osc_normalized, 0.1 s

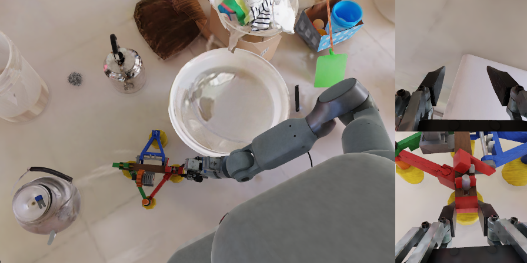R 316 44 103, 37 60 -71, 86 -51 2, 28. L 172 840 116, -23 54 -81, -66 -70 -27, 58. Camera 110 68 1198, 28 -14 -95, -44 -90 0

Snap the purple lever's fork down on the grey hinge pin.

[0.000, 0.000, 0.000, 0.000, 0.000, 0.000, 1.00, -0.067, -0.085, -0.038, -0.070, -0.017, 0.132, -0.19]
